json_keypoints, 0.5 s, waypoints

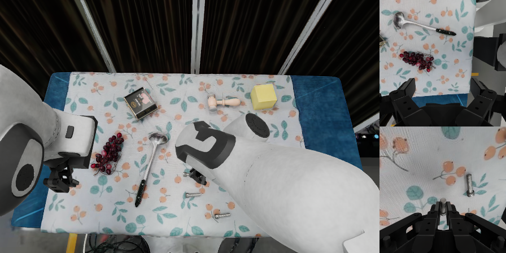R 369 -17 55, -15 41 -90, -97 12 22, 9. L 325 251 308, -3 1 -100, -100 0 3, 85. Camera 192 -3 869, 38 1 -92, 4 -100 1
{"right": {"points": [386.6, -66.2, 163.2, 382.8, -19.1, 51.9, 354.3, -15.4, 58.4]}, "left": {"points": [328.6, 250.2, 427.5, 273.0, 251.5, 308.9, 377.9, 251.5, 306.2]}}

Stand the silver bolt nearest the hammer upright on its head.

{"right": {"points": [400.0, -32.3, 180.5, 380.4, -15.5, 62.8, 362.7, -8.1, 68.5]}}
